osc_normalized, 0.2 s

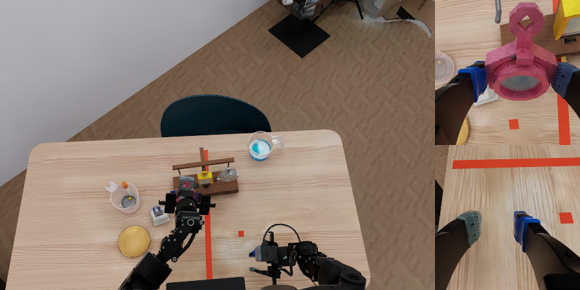R 164 -133 72, 5 79 -61, 100 -6 0, 34. L 367 64 147, 66 14 -74, -4 -97 -22, 64. Camera -29 -26 1299, 44 -2 -90, -6 -100 -1

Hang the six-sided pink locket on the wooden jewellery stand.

[0.000, 0.000, 0.000, 0.000, 0.000, 0.000, 0.28, 0.008, 0.042, -0.001, 0.000, 0.000, 0.000, 0.50]
